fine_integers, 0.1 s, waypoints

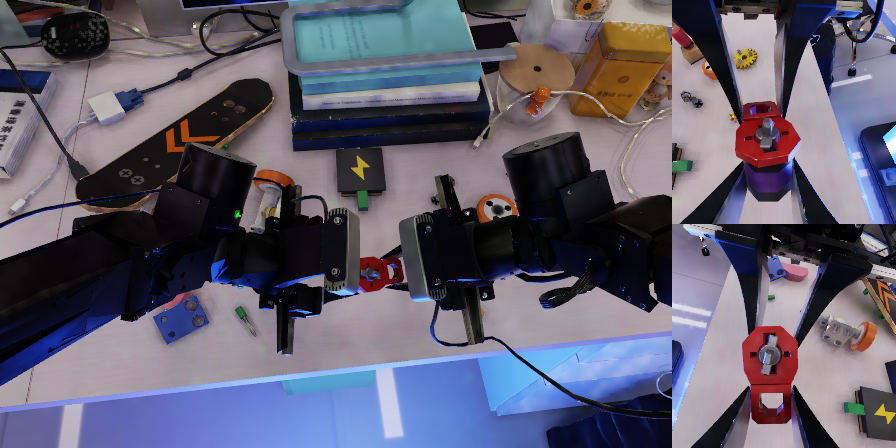R 299 -70 98, 16 81 -57, 94 6 34, 27. L 299 -19 92, 1 -81 -59, -97 14 -20, 29. Camera 77 17 605, 49 -5 -87, -11 -99 0
29893,-7046,9771,-15219,-19313,-11460,2687,29868,-1923,9227,14752,-18844,9669,2890

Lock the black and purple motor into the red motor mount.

30454,-6927,10110,-12463,-22069,-11484,0,29649,-1969,9307,14633,-18795,9585,0
